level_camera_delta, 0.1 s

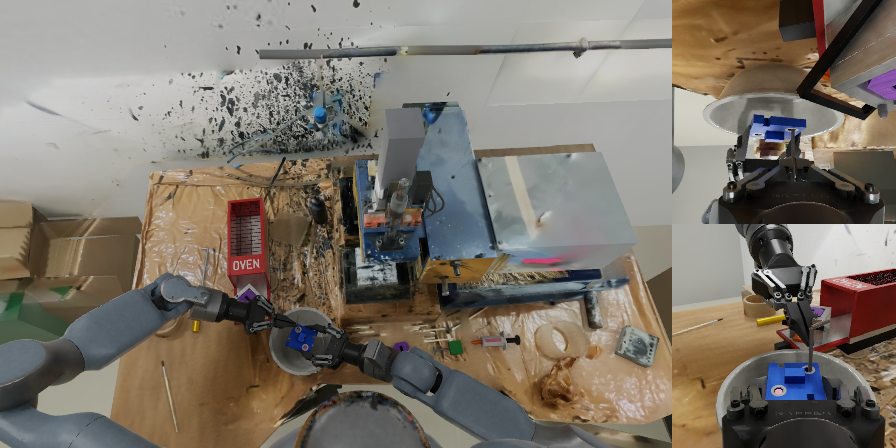R -76 1118 275, -85 40 34, 38 1 93, 60. L -95 1081 300, 90 43 -10, 11 0 99, 4. Camera 1187, 0 88 47, 100 -1 0

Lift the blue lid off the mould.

R500500500500500500458 L499502499500500500496
